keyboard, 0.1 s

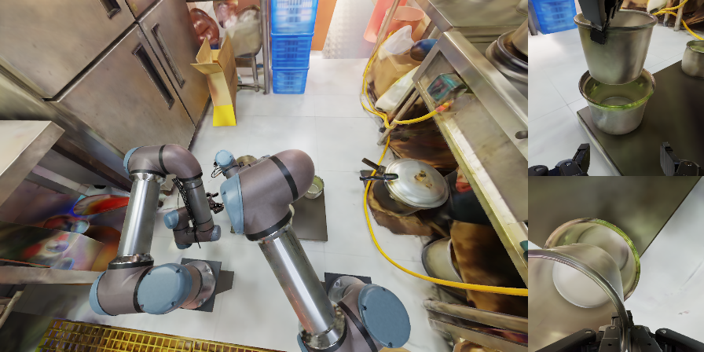R -225 880 532, -7 93 35, -89 11 -45, 7. L -309 950 387, 54 61 58, 73 1 -68, 74. Camera 1204, -5 87 49, 100 6 0

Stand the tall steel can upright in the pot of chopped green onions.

R> d1 f20 s1 x7 L> x1
